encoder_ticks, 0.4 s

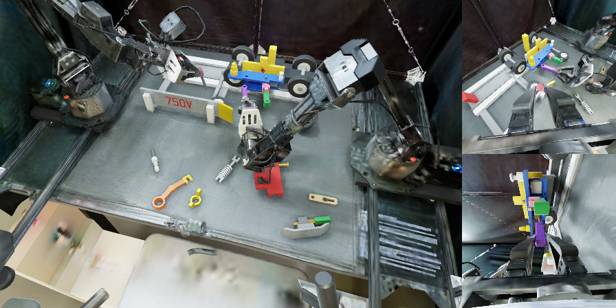R joints 21 38 20 -86 94 -123, 65 -39 97, 96 28 1, 2 -3 -100, 21. L joints -17 -14 41 68 51 -103, 48 95 200, 57 -62 -55, -71 -70 5, 13. Camera -563 -161 708, 57 15 -81, 25 -97 -1
2287,2479,2276,1074,3112,654,21,1857,1892,2511,2818,2629,872,13

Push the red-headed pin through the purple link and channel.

2285,2455,2281,1073,3116,654,5,1860,1918,2518,2815,2627,871,0
